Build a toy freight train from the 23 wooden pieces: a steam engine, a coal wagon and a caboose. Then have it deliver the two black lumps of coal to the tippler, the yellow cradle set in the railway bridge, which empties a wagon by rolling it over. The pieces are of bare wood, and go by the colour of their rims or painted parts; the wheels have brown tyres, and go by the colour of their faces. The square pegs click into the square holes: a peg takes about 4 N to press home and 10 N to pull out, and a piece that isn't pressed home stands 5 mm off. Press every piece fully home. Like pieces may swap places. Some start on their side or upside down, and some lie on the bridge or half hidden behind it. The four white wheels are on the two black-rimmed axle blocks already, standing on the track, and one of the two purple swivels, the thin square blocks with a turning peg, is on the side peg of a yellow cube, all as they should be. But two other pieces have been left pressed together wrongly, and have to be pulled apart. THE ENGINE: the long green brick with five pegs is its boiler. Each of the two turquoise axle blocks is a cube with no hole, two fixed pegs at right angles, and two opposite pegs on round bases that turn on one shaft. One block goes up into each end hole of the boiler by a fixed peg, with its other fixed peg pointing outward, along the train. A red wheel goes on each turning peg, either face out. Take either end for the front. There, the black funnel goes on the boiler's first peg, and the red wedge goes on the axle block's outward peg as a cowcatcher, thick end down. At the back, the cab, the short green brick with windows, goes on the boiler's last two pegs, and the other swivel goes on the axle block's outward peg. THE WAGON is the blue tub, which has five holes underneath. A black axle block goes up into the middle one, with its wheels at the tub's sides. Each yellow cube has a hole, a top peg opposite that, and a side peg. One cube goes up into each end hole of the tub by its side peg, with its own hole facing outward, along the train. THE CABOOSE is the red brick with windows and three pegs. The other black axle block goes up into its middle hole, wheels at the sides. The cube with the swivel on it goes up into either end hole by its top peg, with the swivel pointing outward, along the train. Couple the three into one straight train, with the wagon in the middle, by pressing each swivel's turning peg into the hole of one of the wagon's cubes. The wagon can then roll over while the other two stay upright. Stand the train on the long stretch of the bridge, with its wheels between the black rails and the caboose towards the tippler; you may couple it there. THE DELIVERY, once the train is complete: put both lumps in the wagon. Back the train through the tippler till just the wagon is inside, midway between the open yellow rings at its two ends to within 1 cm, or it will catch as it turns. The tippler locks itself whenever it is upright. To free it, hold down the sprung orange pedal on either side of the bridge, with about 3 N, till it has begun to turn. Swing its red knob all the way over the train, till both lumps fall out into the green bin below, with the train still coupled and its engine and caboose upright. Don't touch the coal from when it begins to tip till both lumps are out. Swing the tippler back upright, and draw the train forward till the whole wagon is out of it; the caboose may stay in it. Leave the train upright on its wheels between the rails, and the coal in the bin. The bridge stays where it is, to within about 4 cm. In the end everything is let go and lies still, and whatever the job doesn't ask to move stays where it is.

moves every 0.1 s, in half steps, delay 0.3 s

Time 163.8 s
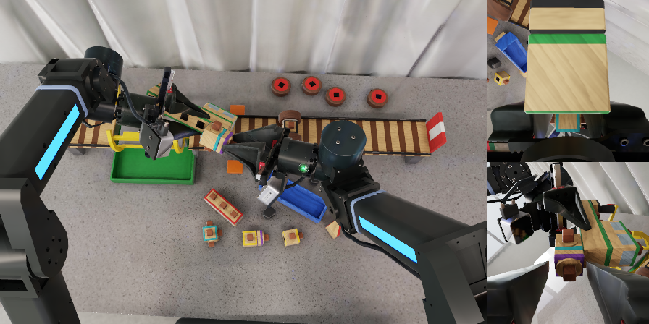C571 R490642308405514527529564571041 L482646319592540500534423553031

R554494502493506504500
R544500515482512507526 L514508491498504507490
R541506528475516508526 L527518483493506514490
R535508539469520510515 L529524481491506518490
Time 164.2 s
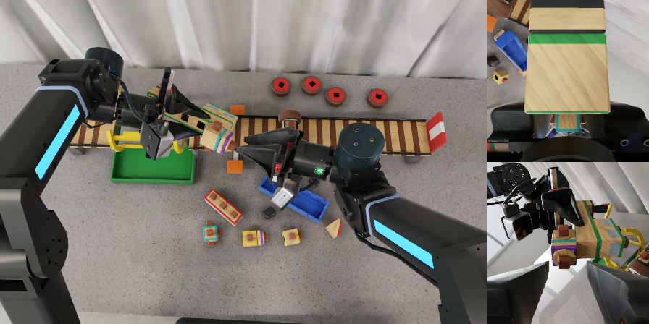C571 R498642307405514528530566569041 L482646319592539500533423554031

R534512547465524511500 L521526485491504518490
R534514550463526512500 L511522491494502515490
R535512552463526512500 L508520491496502514490
R535514552463526512500 L509518492497504513490
